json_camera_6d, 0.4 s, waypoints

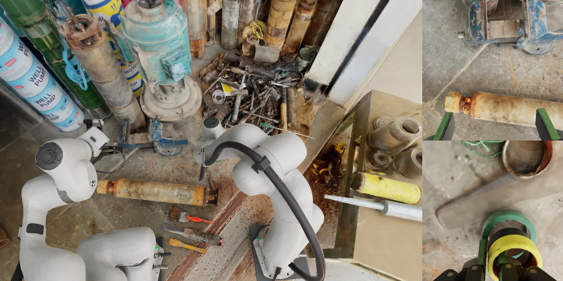R 9 85 1292, 2 48 88, 99 -16 6, 10. L -409 39 910, -3 0 100, 100 -7 3, 85. Camera 1213, -2 -48 -88
{"right": {"position": [0.009, 0.085, 1.292], "rotation": [-0.166, -0.863, 0.477, 0.986, -0.155, 0.062], "gripper": 0.010}, "left": {"position": [-0.409, 0.039, 0.910], "rotation": [-0.070, -0.998, -0.004, 0.997, -0.070, 0.027], "gripper": 0.085}}

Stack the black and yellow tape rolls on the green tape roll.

{"right": {"position": [0.008, 0.080, 1.295], "rotation": [-0.162, -0.863, 0.479, 0.987, -0.150, 0.063], "gripper": 0.000}, "left": {"position": [-0.409, 0.039, 0.910], "rotation": [-0.070, -0.998, -0.004, 0.997, -0.070, 0.027], "gripper": 0.086}}
